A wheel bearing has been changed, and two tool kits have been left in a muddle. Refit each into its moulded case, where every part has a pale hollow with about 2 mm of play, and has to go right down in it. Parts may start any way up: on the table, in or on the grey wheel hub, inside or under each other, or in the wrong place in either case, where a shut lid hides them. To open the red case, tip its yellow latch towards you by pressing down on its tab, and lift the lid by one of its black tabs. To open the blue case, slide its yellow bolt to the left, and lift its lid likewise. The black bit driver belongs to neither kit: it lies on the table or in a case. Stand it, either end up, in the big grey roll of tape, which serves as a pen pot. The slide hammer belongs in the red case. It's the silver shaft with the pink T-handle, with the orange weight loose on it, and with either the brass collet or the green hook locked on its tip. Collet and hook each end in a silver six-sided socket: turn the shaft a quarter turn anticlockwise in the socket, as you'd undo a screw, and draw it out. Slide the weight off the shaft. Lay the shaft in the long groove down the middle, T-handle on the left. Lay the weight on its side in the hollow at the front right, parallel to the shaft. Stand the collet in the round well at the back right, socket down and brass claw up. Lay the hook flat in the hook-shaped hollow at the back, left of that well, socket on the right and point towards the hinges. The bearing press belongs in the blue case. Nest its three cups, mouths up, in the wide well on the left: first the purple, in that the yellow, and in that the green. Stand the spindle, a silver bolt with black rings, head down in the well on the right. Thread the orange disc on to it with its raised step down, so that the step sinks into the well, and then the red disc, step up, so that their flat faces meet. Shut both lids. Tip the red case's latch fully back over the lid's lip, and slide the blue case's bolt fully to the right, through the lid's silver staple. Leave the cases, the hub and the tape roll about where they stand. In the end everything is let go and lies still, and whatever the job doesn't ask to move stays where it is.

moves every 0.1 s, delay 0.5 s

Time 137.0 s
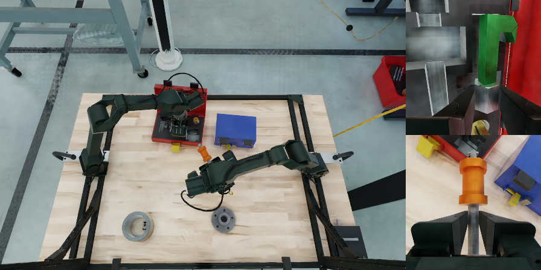C564 R506726329490580559586477546014 L477742388504595532510468594020

L500503500
hold
hold
L500500500500501500514
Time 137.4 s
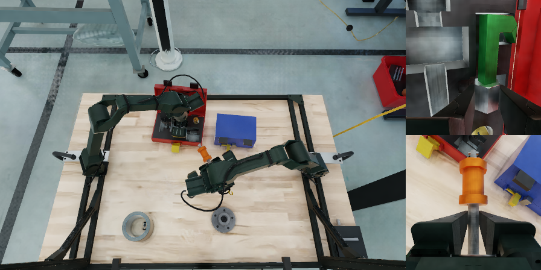C564 R506726329490580559586477546014 L477746388504595532510468594020

L499500500500501500506
hold
hold
L500488497
L500476496
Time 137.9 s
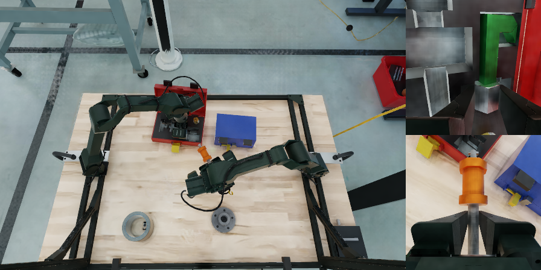C564 R506726329490580559586477546014 L477746388504595532510468594020

L503470489499504500500
L505471482499508499500
L514473465498519498506
L520476452497528497506
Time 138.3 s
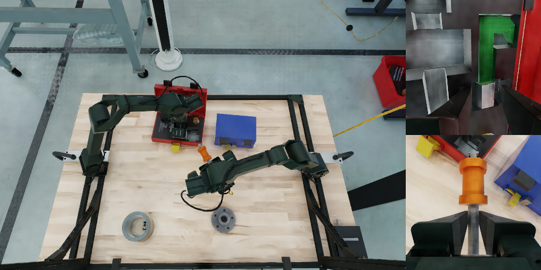C564 R506726329490580559586477546014 L477743388504595532511468594026

L522476446497533496509
L522477445497533496506
L521477444499534496509
L522476444499534495506
